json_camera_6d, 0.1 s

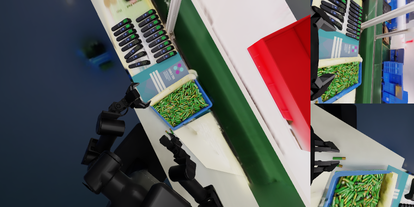R 88 216 1148, -25 -32 91, 66 -74 -8, 24. L -51 -65 982, 67 -44 59, 56 83 -2, 107. Camera 1215, 0 -5 -100
{"right": {"position": [0.088, 0.216, 1.148], "rotation": [-0.706, -0.586, -0.399, 0.664, -0.743, -0.084], "gripper": 0.024}, "left": {"position": [-0.051, -0.065, 0.982], "rotation": [0.482, -0.347, -0.804, 0.563, 0.826, -0.020], "gripper": 0.107}}

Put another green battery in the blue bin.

{"right": {"position": [0.080, 0.206, 1.155], "rotation": [-0.699, -0.594, -0.398, 0.672, -0.736, -0.082], "gripper": 0.025}, "left": {"position": [-0.051, -0.065, 0.982], "rotation": [0.482, -0.347, -0.804, 0.563, 0.826, -0.020], "gripper": 0.107}}
